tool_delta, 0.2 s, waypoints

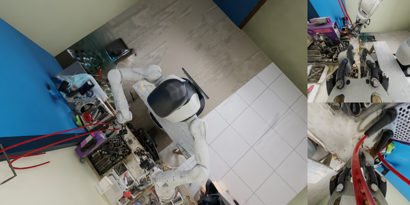R -342 1411 45, -46 86 -22, -84 -50 -21, 15. L -99 1265 -182, -61 17 77, 79 0 62, 24. Camera 1453, 0 99 17, 100 0 0

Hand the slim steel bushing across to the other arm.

R500491495491494466485 L500500500500500500499
